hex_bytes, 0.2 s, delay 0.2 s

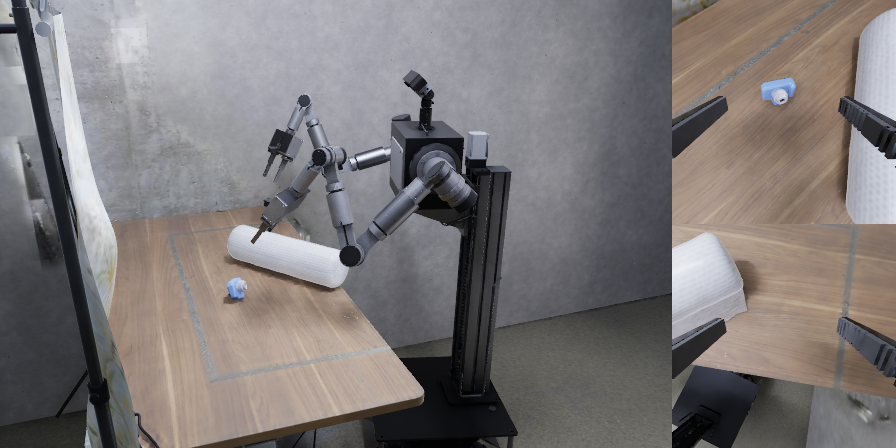R -245 595 2149, -42 88 -24, -49 0 87, 92. L -213 619 1610, -56 79 23, 37 0 93, 92. Base. Head 0 46. Camera 841, 0 34 94, 100 0 0

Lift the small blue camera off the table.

80080080080080080000080080080080080080000087B80B7E6800800
